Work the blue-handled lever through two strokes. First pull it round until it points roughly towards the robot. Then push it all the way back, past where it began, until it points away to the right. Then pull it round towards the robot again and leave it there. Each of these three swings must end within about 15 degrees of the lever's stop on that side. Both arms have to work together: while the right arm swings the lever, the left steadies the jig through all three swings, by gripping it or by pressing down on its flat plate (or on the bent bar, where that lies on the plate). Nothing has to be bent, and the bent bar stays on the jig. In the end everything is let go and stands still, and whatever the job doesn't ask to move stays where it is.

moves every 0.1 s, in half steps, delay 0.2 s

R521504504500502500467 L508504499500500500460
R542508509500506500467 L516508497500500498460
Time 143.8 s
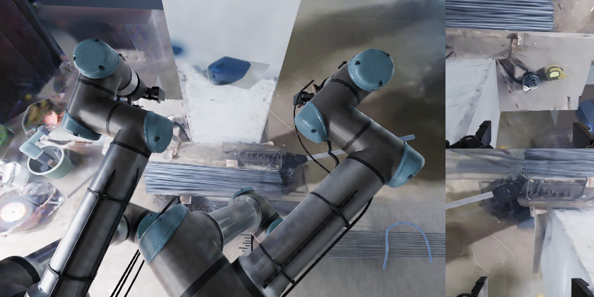C561 R573647372504589546400502506088 L440650380499589545400496506088

R584518517498514500467 L532516496497500496460
R618528525498520502490 L546524494
R656540532498528502482 L567534490495502493460
R683548536498536502500 L585544489494502491460
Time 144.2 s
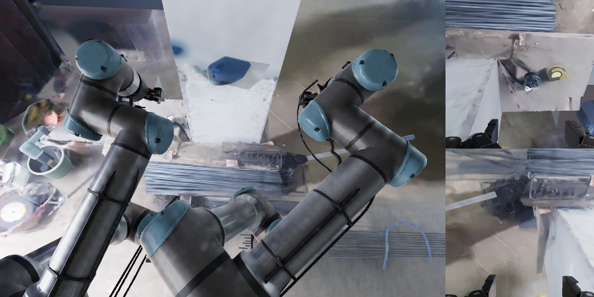C561 R582649374506589545401501510056 L443651380501589545400498506054

R700558539496544503500 L609558484491504485460
R708566539497550505500 L627568483489504482460
R713574541497556505500 L641578480488506478463
R713580541497560505500 L649584479485506476477
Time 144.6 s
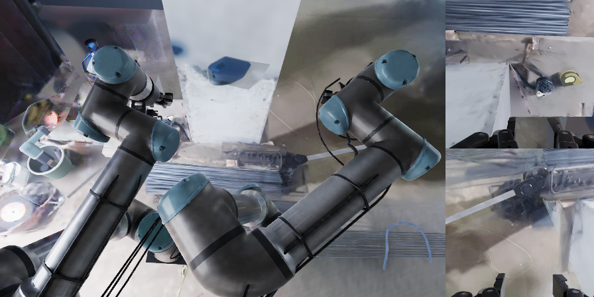C561 R601654378511590543403500524055 L453656379505591542400502507023

R710588539495564505500 L653590478483506473491
R708594539495566505500 L655594480482506471493
R704602538495566505500 L655596480480508469500
R702608538495568505500 L653600482480508469500
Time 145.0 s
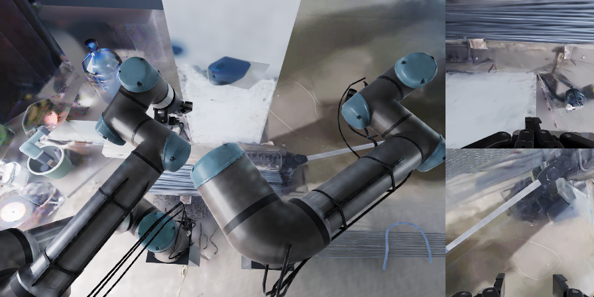C561 R630665383520591536414499551055 L473668376517592536402515509000

R698616537495568505500 L649602483480508469500
R696620537495568505500 L647606483480508469500
R692628536495568505500 L644610486480508469500
R687632535495566505500 L642614486480508469500
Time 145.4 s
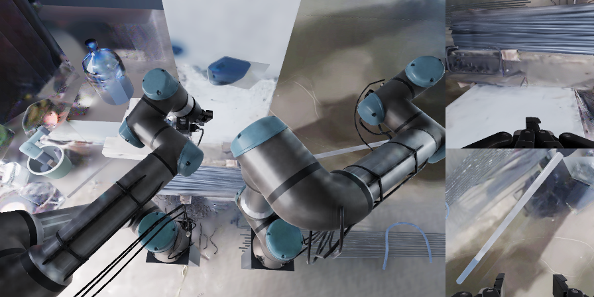C561 R651677387526592529429499570055 L489678374528592528404526511000

R683638536497564505500 L638618489480506469500
R679644534496562503500 L634622490482506471500
R675650533496558503500 L627628493483506473500
R670654532496554503500 L621632494485506474500
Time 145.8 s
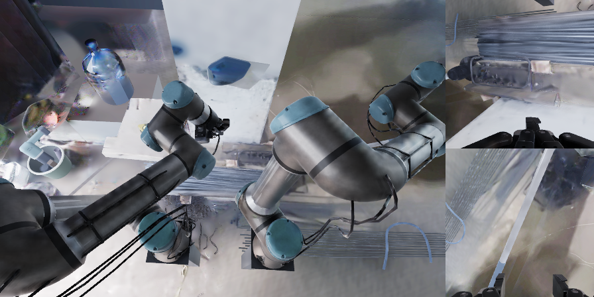C561 R673693391531593519450499587055 L506692373541589520409539511000

R666660531496548503500 L613640498485506476500
R662664531496544503500 L606644501486506478500
R647658528498532502500 L592642504489504484500
R635652526498522502500 L578636506492502489500
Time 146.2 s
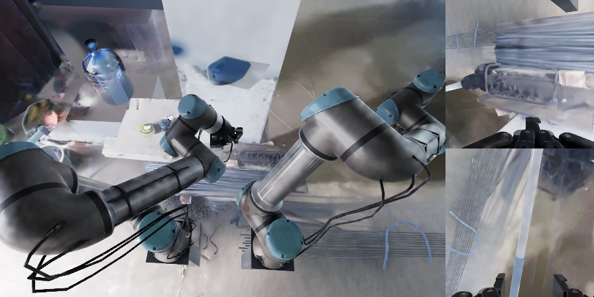C561 R696714396533594509473500596055 L522710373551585513414550510000

R614632522498512500500 L560620507495502493500
R595614519500506500500 L546604508
R572588513 L532580508
R553566511 L521560506
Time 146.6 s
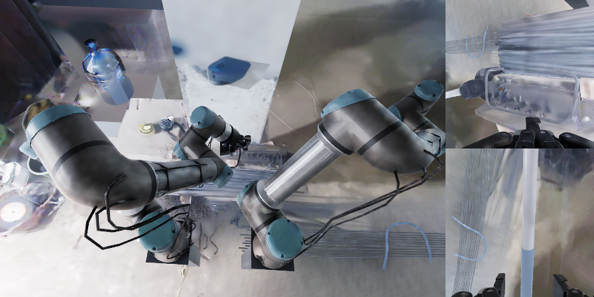C561 R709729398533594507479500598055 L530724374554583510416554510000

R534542506 L513538504
R521524504 L509524503
R511512502 L504512501
R506506501 L502506500
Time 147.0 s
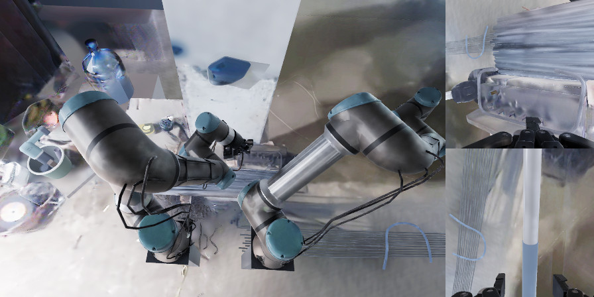C561 R714736399533594507480500598055 L532730375555583510416554510000

R504504501
hold
hold
hold
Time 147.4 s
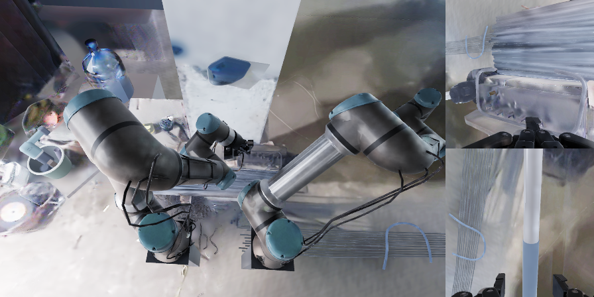C561 R715737399533594507480500598055 L532731375555583510417554510000

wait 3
R503518506 L500514500
R508536509 L500526498
R517560513 L500542498500498500500
R525580514 L500556498
R527584513 L500558498
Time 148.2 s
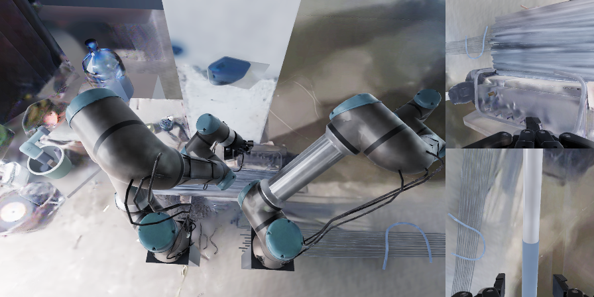C561 R716739400533594507480500598055 L532733375555583510417554510000

R526582511 L500556498
R522568508 L500546500
R517554505 L500536500
R513536502500498500468 L500524500
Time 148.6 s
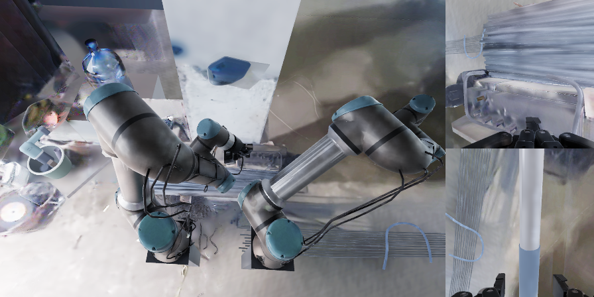C561 R720750402533594507480500598055 L533740374555583510417554509000

R508524501500498500468 L500516500
R504514501500498500468 L500510500
R502508500 L498506500
R502504500500500500482
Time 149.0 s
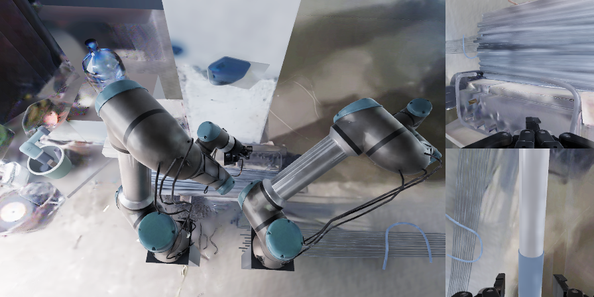C561 R721754402533594507479500598032 L533743374555583510416554509000

hold
hold
hold
hold
